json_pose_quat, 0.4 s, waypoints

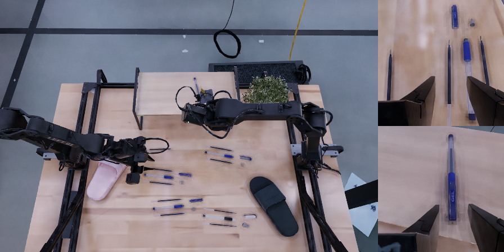R 169 -39 190, 70 16 -70, 23 -97 0, 25. L -23 159 63, -5 -68 -73, -100 8 0, 28. Camera -300 20 1051, 41 -1 -91, 0 -100 1
{"right": {"position": [0.169, -0.039, 0.190], "rotation": [0.043, -0.915, -0.108, -0.387], "gripper": 0.025}, "left": {"position": [-0.023, 0.159, 0.063], "rotation": [0.269, 0.630, -0.685, 0.249], "gripper": 0.028}}

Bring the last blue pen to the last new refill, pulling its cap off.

{"right": {"position": [0.187, -0.038, 0.151], "rotation": [0.041, -0.917, -0.100, -0.384], "gripper": 0.026}, "left": {"position": [0.008, 0.171, 0.080], "rotation": [0.255, 0.667, -0.648, 0.265]}}
